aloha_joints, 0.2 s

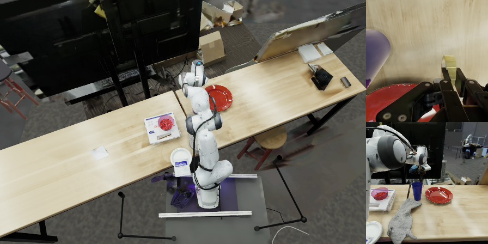R joints 23 34 -21 -84 13 115 74, 704 86 83, -1 1 -100, 97 26 -1, 14. Camera -407 197 1686, 46 -1 -89, 0 -100 1
[0.395, 0.590, -0.360, -1.459, 0.233, 2.014, 1.299, 0.15]

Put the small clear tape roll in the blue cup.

[0.399, 0.435, -0.350, -1.490, 0.150, 1.906, 1.037, 0.00]
